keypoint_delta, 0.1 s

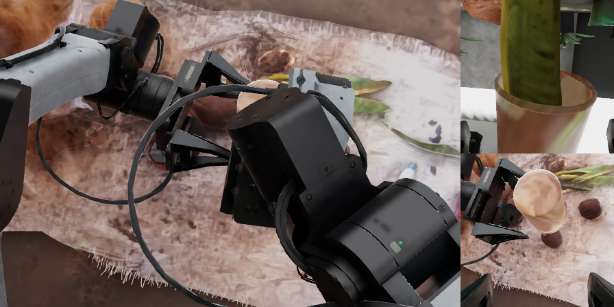R 47 551 317, -12 71 70, 98 21 -4, 70. L 11 665 442, 95 6 -32, 32 2 95, 98. Camera 841, 0 86 52, 100 0 0

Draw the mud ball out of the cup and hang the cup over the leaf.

R500500500500500500500501500 L454496490496494534520498518
